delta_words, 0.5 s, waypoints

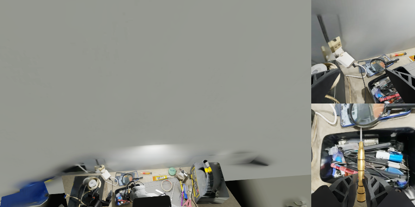R -190 1322 272, -35 92 15, 92 31 23, 12. L -341 1148 281, 14 57 81, 98 4 -20, 79. Camera 1387, 0 73 68, 100 0 0

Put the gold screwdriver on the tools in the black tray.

R down 16 tipaway 0 close 12
